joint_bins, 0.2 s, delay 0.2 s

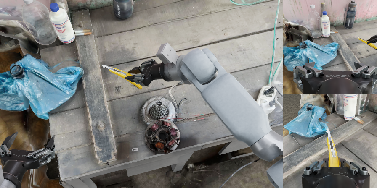R joints -29 75 1 72 3 -39 -42, 617 19 85, 42 61 -67, 79 -61 -6, 26. L joints 101 -40 -54 -127 -51 31 2, 421 310 218, 79 -25 -56, -30 -95 0, 101. Camera 111 87 1006, 42 -9 -90, -22 -98 0

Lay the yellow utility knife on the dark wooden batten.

148 118 84 135 218 128 205 0 128 128 128 128 128 128 128 255
